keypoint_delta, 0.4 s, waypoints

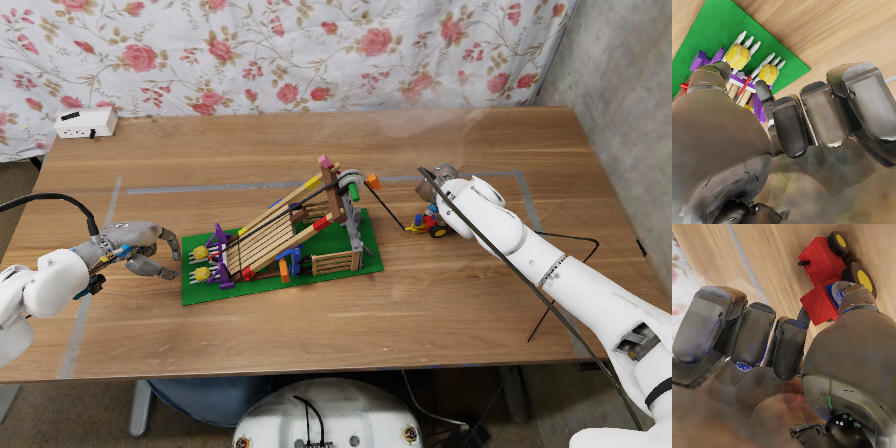R 241 829 598, 48 87 11, 19 2 -98, 25, tips -44 -147 239, -42 -182 240, -19 -148 138, 2 -149 134, 22 -157 126. L -327 801 445, 20 98 -5, -19 10 98, 29, tips -72 149 226, -71 187 226, -35 155 127, -17 158 124, 2 165 116. Camera 896, 0 83 56, 100 0 0

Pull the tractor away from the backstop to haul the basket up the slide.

R500500500505500475495500525m500500500r500500500l500500500 L495491495500499506501499497i500499500
